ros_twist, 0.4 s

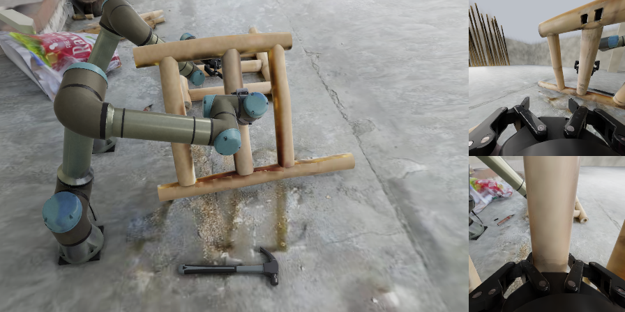R 614 28 264, -6 68 -73, 100 8 -1, 76. L 635 393 246, 59 -78 -19, -80 -61 0, 88. Camera 445 -1007 1119, 10 70 -71, 99 -15 0

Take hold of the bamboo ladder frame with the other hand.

right_twist: {linear: {x: 0.002, y: 0.007, z: 0.028}, angular: {x: 0.25, y: 0.03, z: 0.06}}
right_gripper: {position: 0.036}
left_twist: {linear: {x: 0.001, y: -0.001, z: -0.001}, angular: {x: 0.00, y: -0.01, z: 0.00}}
left_gripper: {position: 0.088}
